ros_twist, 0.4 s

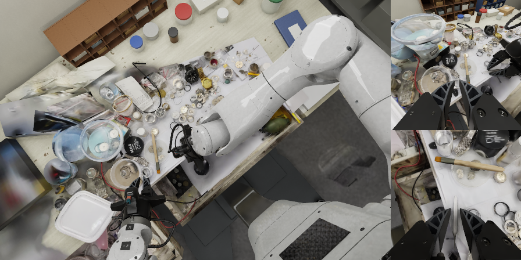R 308 48 12, 12 33 -94, 94 -35 0, 21. L 324 214 105, 55 -33 -77, -51 -86 0, 20. Camera 262 51 895, 9 -8 -99, -64 -77 0

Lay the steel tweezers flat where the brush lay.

right_twist: {linear: {x: -0.001, y: 0.000, z: 0.019}, angular: {x: 0.00, y: 0.00, z: 0.00}}
right_gripper: {position: 0.000}
left_twist: {linear: {x: 0.000, y: 0.000, z: 0.000}, angular: {x: 0.00, y: 0.00, z: 0.00}}
left_gripper: {position: 0.020}
